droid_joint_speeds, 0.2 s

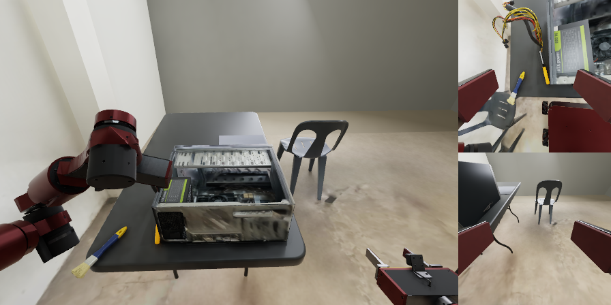R joints 80 -71 -72 -135 26 58 1, 427 -415 110, 94 1 -35, 1 -100 -1, 92. L joints -150 -90 155 -118 -30 139 -74, 536 239 262, 51 22 -83, 0 -97 -26, 92. Torso joints 463. Base. Camera 87 1 643, 85 0 -53, 0 -100 0

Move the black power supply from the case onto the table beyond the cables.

[0.00, 0.00, 0.00, 0.00, 0.00, 0.00, 0.00, 0.00, 0.00, 0.00, 0.00, 0.00, 0.00, 0.00, 0.00, 0.00, 0.000, 0.043, -0.023, 0.00]
